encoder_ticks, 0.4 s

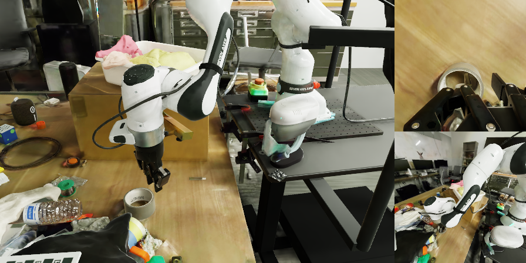R joints 27 41 9 -101 -16 136 11, 529 343 99, -4 -13 -99, -55 83 -9, 36. Camera 496 1032 659, -11 -86 -50, -99 13 0
2350,2517,2146,903,1869,3595,2178,36

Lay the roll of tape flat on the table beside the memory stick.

2310,2566,2188,984,1901,3548,2070,36
